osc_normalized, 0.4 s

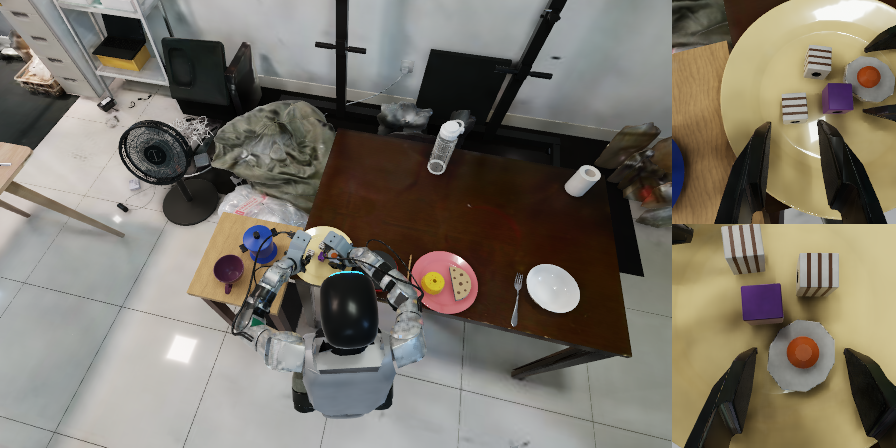R 368 6 18, 39 50 -77, 79 -61 0, 63. L 361 108 64, 62 -40 -68, -54 -84 0, 32. Camera -149 32 1163, 49 -3 -87, -6 -100 0

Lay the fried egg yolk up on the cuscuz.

[0.005, -0.001, 0.000, 0.000, -0.004, -0.006, -0.37, 0.000, 0.000, 0.000, 0.000, 0.000, 0.000, 0.19]
